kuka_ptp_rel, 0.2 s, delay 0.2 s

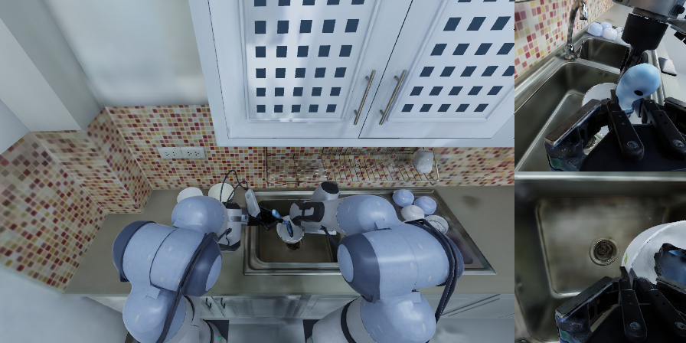R joints 19 -3 -15 -151 15 152 -8, 436 -202 99, 5 14 -99, 1 99 14, 6. L joints -84 4 66 -146 -104 121 -46, 439 -74 192, 18 -91 -38, -95 -26 18, 25. Camera -103 11 1077, 69 1 -72, 0 -100 -2

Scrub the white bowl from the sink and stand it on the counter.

R: GRIP(0.0)
L: PTP_REL {A1 0.52, A2 -1.47, A3 0.92, A4 -0.97, A5 2.46, A6 -0.10, A7 -0.45}
L: GRIP(0.0)
